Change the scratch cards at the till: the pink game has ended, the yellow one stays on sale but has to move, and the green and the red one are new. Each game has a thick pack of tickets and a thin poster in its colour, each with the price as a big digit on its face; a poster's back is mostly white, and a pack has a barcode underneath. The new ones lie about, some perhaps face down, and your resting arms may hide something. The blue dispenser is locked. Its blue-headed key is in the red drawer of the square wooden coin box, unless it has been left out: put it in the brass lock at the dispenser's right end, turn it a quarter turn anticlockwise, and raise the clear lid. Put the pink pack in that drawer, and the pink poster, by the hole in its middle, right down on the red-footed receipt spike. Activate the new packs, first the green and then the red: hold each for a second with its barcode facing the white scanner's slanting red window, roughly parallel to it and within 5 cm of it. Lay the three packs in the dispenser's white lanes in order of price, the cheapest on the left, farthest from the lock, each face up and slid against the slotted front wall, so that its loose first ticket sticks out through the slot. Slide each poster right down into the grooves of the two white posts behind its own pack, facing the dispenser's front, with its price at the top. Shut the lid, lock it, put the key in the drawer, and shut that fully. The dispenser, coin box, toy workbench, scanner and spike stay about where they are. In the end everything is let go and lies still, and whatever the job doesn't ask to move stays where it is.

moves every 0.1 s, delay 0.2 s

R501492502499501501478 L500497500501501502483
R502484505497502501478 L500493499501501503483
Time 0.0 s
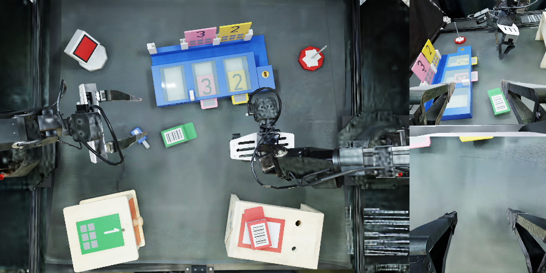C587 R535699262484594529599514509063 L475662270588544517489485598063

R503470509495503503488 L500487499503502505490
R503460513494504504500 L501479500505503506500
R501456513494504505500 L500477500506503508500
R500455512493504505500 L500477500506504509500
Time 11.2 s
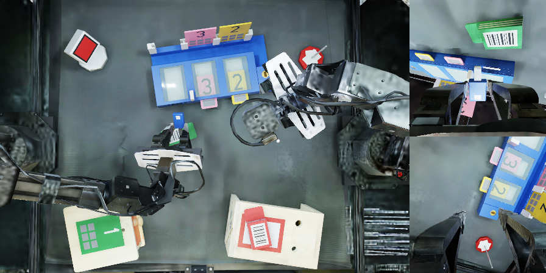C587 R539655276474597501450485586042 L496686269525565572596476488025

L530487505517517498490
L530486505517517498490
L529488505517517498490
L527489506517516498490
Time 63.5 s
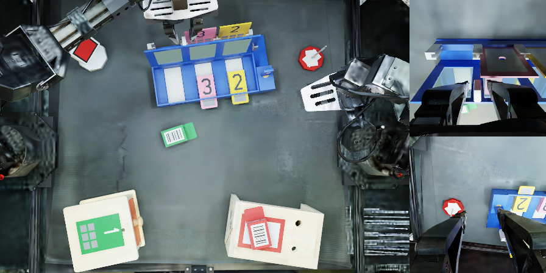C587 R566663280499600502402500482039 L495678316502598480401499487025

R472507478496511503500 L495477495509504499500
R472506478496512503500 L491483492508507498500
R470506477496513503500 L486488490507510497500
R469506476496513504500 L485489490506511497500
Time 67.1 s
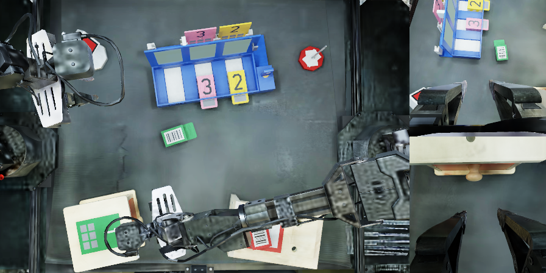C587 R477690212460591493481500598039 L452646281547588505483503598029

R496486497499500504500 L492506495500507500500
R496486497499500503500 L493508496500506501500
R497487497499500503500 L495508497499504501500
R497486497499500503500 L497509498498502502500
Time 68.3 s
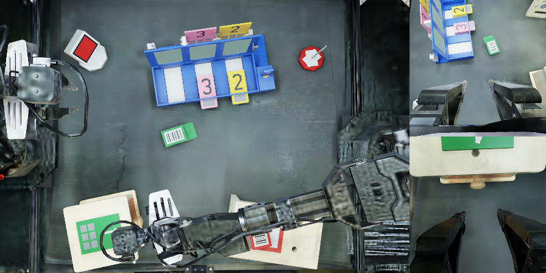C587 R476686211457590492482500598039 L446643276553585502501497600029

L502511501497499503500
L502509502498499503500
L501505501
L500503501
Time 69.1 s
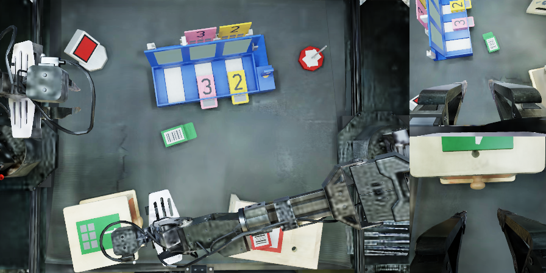C587 R476686211457590492482500598039 L446646276550587501501499600029

R497504499
R493506498
R486514496
R483522495
R487519496
R490518497
R491518497
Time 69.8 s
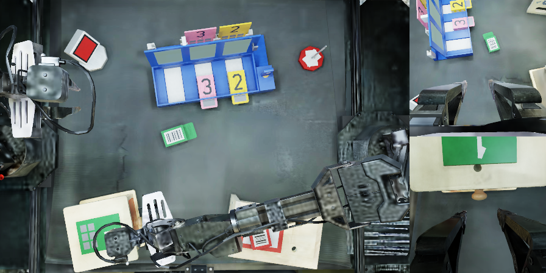C587 R471689209456590492482500598039 L446646276550587501501499600029

R492518497
R495514498
R496513499
R497513499
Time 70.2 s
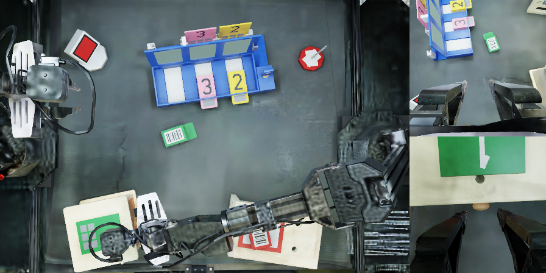C587 R468693208456590492482500598039 L446646276550587501501499600029

R497513499
R497513499
R497512499
R497512499
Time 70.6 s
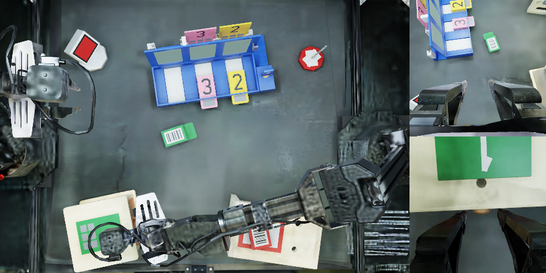C587 R467695208457590492482500598039 L446646276550587501501499600029

R497512500
R498510500
R498508500
R499507500
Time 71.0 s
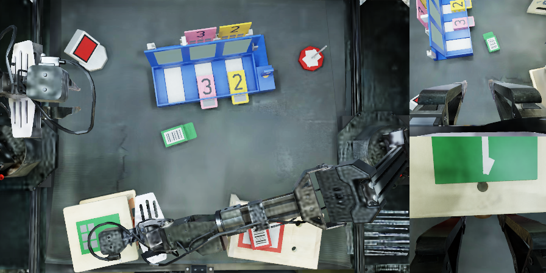C587 R466697208457590492482500598039 L446646276550587501501499600029

R499506500
R499506500
R499506500500500499472
R500505501500500499472
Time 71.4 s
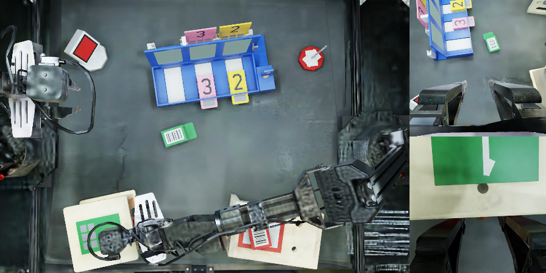C587 R466697208457590492482500598039 L446646276550587501501499600029

R501503501500500499484
R501503501500500499488
R501503501500500499488
R500502501500500499488
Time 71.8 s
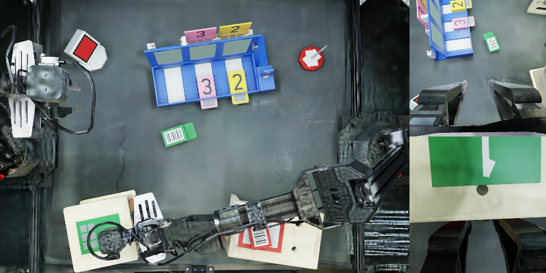C587 R466698208457590492482500598024 L446646276550587501501499600029

hold
R501502500
R501502500
R501502499
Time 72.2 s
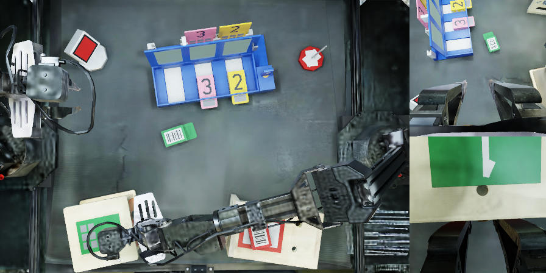C587 R466698208457590492482500598024 L446646276550587501501499600029

R501502500
R501502500
R501502500
R501502500
R505502501
R508502502
R517501503
R526501505
R533501506
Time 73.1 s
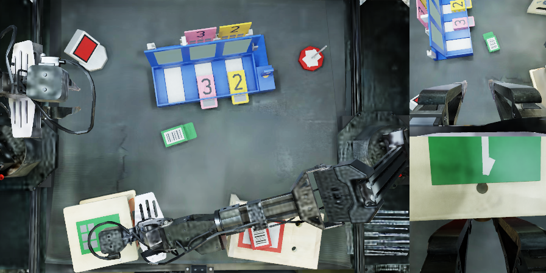C587 R469698208457590491481501598024 L446646276550587501501499600029

R537501507
R536501507
R533501507
R528502505
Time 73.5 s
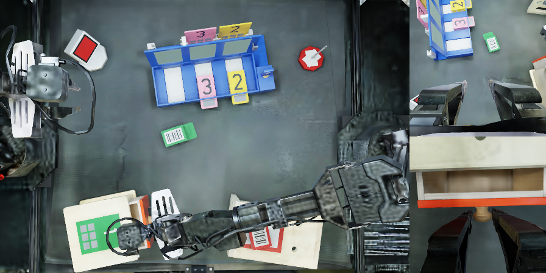C587 R478698210457590491481501598024 L446646276550587501501499600029

R523502505
R520502504
R518502504
R515501503
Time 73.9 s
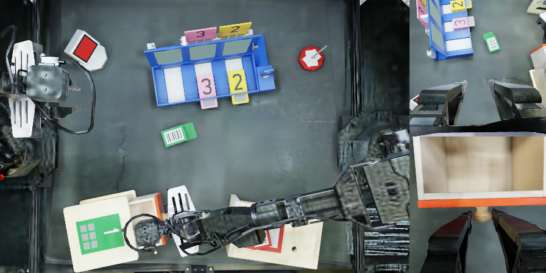C587 R486698212457590491481501598024 L446646276550587501501499600029

R513501502
R511502502
R511501502
R511502503
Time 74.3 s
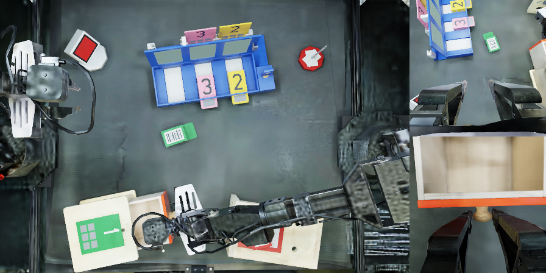C587 R489698212457590491481501598024 L446646276550587501501499600029

R511502502
R510502502
R508502502
R506501501
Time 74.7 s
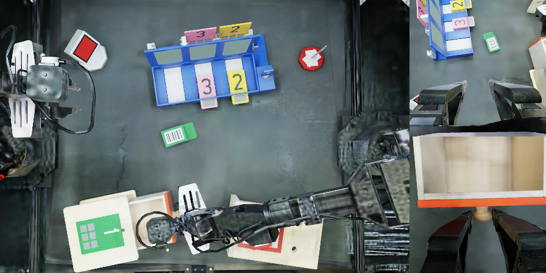C587 R491698213457590491481501598024 L446646276550587501501499600029

R505501501
R505502501
R504502501
R503501500
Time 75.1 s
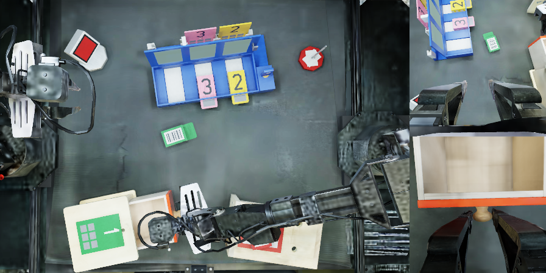C587 R491698213457590491481501598024 L446646276550587501501499600029

R502501500
hold
hold
hold
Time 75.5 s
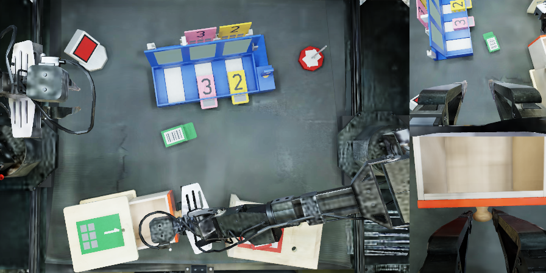C587 R492698213457590491482501598024 L446646276550587501501499600029

R500500500500500500514 L504502500501503501528
R500500500500500500513 L508505501502505502528
R501494500500500500510 L517511502505510505516
R500487500 L524514503508514507500
R507476504 L530517503509518509500
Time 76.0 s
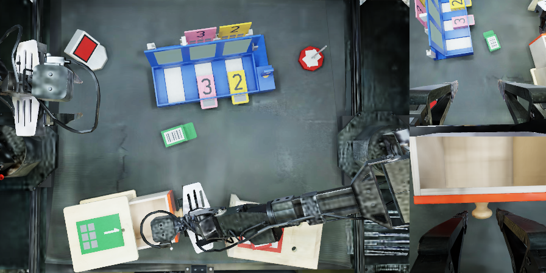C587 R493699213459591492482500598036 L448648277547588500504498600057

R512465508499501503500 L531518503510519510500
R517462515498503503500 L529517504509517509500
R520466521498504503500 L526513503509515507500
R519471525498505502500 L523511503508514506500
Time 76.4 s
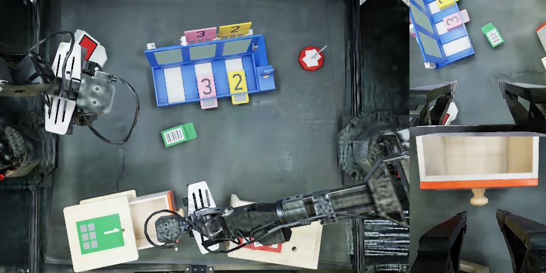C587 R498691215459591492482500598036 L458655279535594500526490596057

R519473528498505502500 L522510503507513506500
R521475529498505502500 L522510502507513506500
R523476530499505503500 L522510502507513506500
R514483521499503502500 L515505500505510503500
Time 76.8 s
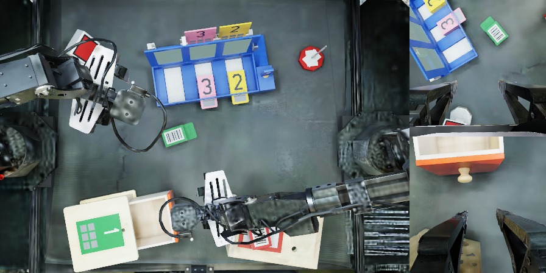C587 R507682225457590493489503599036 L466661281526597504542485589057

R515485521499503502500 L515505501505509503500
R519484525499504502500 L518506501506511504500
R523481530499505503500 L521508502507513506500
R514486522499503502500 L515504499505509504500
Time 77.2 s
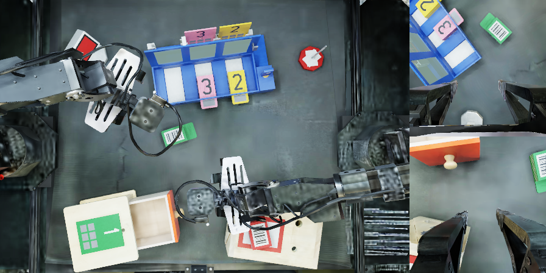C587 R513677231455589493492504600036 L471665282521598506551484584057

R515488522499503502500 L515504500505509503500
R519488524499503503500 L517506502506511504500
R524485530499505503500 L521508501507513506500
R516490522500504502500 L515503499505509504500
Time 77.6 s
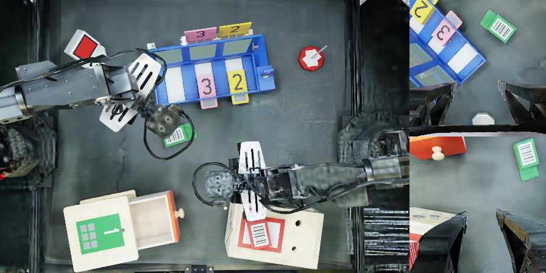C587 R521671239452588494496505600036 L477669284514598510563483575057

R516492522500504502500 L515503499505509503500
R519491524500503503500 L518504501506511504500
R524489531500504503500 L521507502507513505500
R516493524500504502500 L514503499505509503500
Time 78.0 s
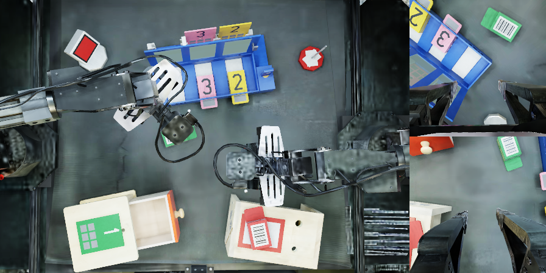C587 R529667247449586496500505600036 L483673285509599514573484567057

R516495522500504502500 L515503500505509503500
R520495524500503503500 L517503501506511504500
R525494531500504503500 L521506501507513506500
R516496524499504502500 L515501500505509503500
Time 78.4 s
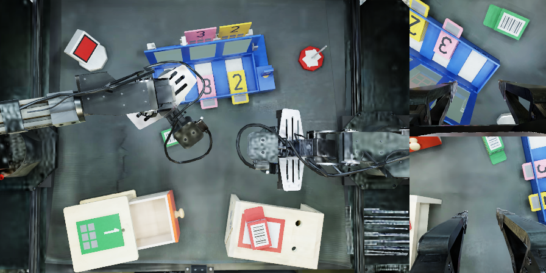C587 R535665254447584498503505600036 L487676286505598518579485559057

R517498523499504502500 L515502499505509503500
R520498524500504503500 L518502501506511504500
R526498531501505504500 L521505502507513506500
R517499523500504502500 L515500499505509503500
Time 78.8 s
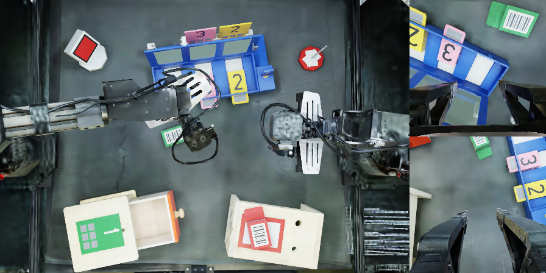C587 R543662262443582500506505600036 L493680287500597523587488549057

R517500522500504502500 L517501499505510503500
R520501524500504503500 L521503501507512505500
R520501526500505503500 L520504501507512505500
R515501522499505502500 L522505501507513505500
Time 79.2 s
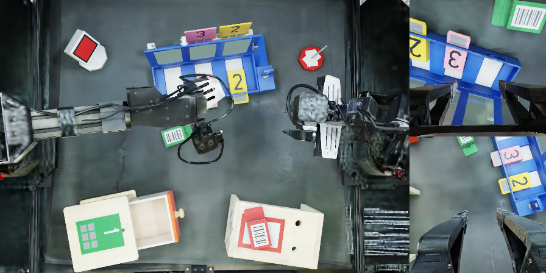C587 R550661270439579503509503600036 L499685288496596529593492537057

R509502514499503501500 L523505502507514505500
R506503510 L521503502507512505500
R503503507 L516501501505509503500
R500503505 L512501502504507502500
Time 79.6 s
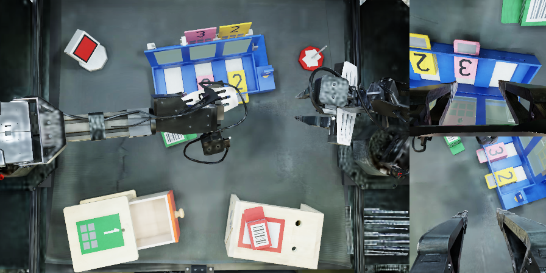C587 R555661276437578507513502599036 L506690290493593536597498523057

R498503504 L509500502503505501500
R498503503 L508497502503504500500
R498503504 L507495500503504499500
R498503503 L506492500502503499500
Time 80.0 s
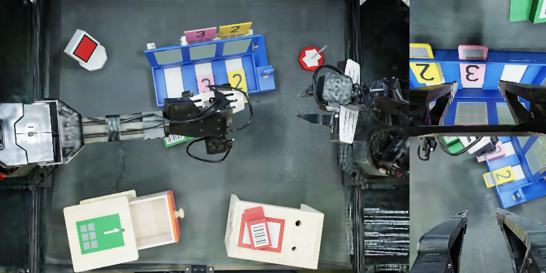C587 R556660276437578507513502599036 L508694291491592539598502518057

R498503503 L505492500502503498500
R498501502 L503494500501502498500
R498500502 L503495500
R499499501 L501496500
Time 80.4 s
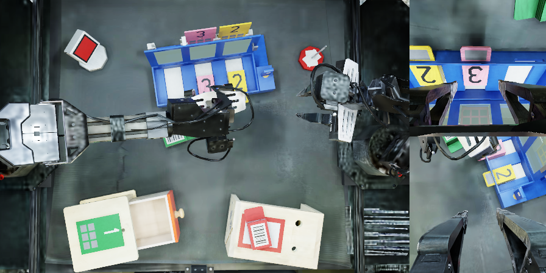C587 R556662277438578506514504599036 L510695292493591540599501516057

R499498501 L500495500
L499493500
L498492500
L499492500
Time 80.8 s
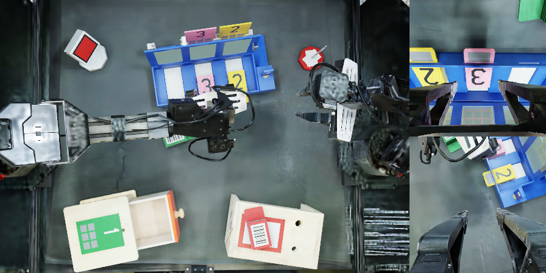C587 R556662277438578506514504599036 L510696292493591540599501515057

L499491500
L499491500
L499492500
L500491499
L501492499
L501494499
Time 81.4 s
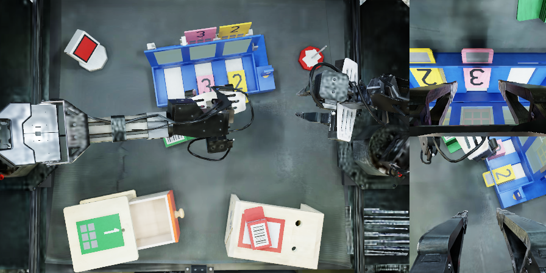C587 R556662277438578506514504599036 L510696292493591541599501515057

L501496499
L501498499
hold
hold
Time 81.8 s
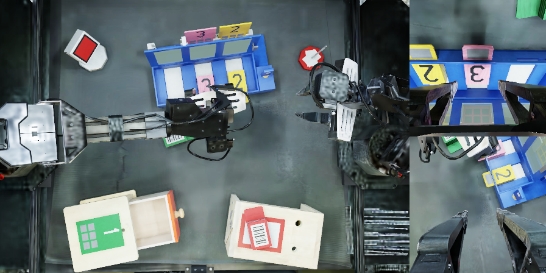C587 R556661277438578506514504599036 L510695292493591541599500515057

hold
L500502501
L500503502501501500500
L500508503
L500513505
L499516507
L498519508
